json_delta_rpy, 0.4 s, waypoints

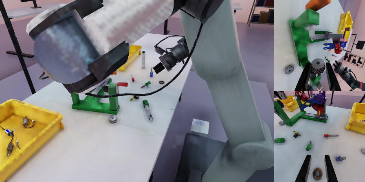R 177 -215 81, 68 42 -60, 49 -87 -4, 31. L 344 128 153, 16 -65 -75, 15 -73 67, 36. Camera -87 676 538, 33 -77 -54, -92 -39 -1

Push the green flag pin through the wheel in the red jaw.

{"right": {"position": {"x": -21.1, "y": 40.8, "z": -24.5}, "rotation": {"roll": -4.7, "pitch": -10.2, "yaw": 3.7}, "grip": 0.70}, "left": {"position": {"x": 27.4, "y": -62.1, "z": 24.4}, "rotation": {"roll": -7.4, "pitch": -1.7, "yaw": 0.2}, "grip": 0.00}}
